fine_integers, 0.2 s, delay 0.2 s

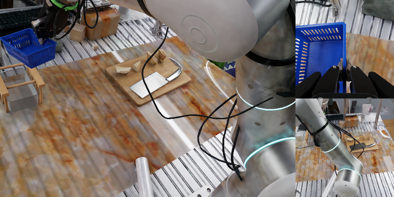R 725 215 224, 31 19 -93, 23 -96 -12, 6. Camera -22 478 804, 47 -54 -70, -55 -80 24
72538,21526,22356,-29187,-3154,-5021,557

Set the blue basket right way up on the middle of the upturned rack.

72025,26136,16928,-28739,484,-8420,30
